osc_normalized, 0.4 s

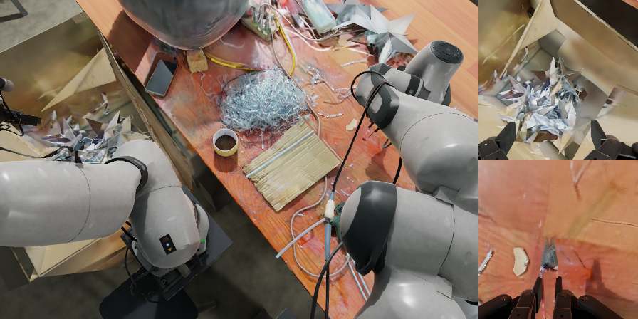R 632 72 80, -1 1 -100, 13 -99 -1, 19. L -154 774 118, 31 21 -93, 57 -82 1, 89. Camera 35 28 966, 22 25 -94, 75 -66 0

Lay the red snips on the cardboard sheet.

[-0.344, 0.065, 0.008, 0.002, 0.002, -0.051, 1.00, 0.000, 0.000, 0.000, 0.000, 0.000, 0.000, -0.99]
